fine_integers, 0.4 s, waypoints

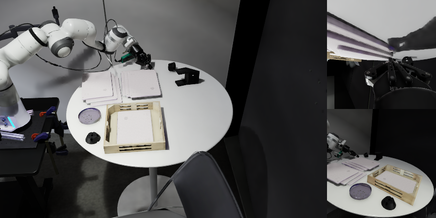R 748 343 39, 64 -58 -50, 64 77 -7, 2. Camera 828 -1202 1006, 0 76 -65, 100 0 0
74805,34317,3888,6856,20253,-4922,206

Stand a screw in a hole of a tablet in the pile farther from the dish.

74841,34386,3966,6730,20272,-4819,135
